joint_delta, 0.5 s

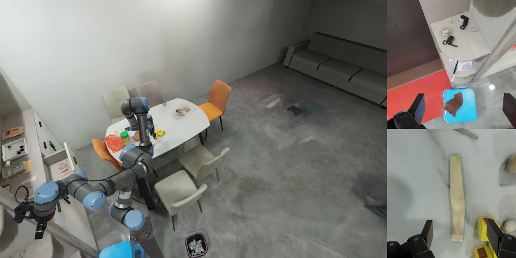R joints -191 -120 -131 -19 90 -125, -213 -709 -110, 0 0 -100, 40 -92 0, 65. L joints -46 -56 -94 -97 71 40, 362 343 521, 50 1 -87, -2 -100 -2, 88. Camera -242 836 1470, -21 -68 -70, -96 29 0

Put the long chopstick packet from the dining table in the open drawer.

R501366517617500490501
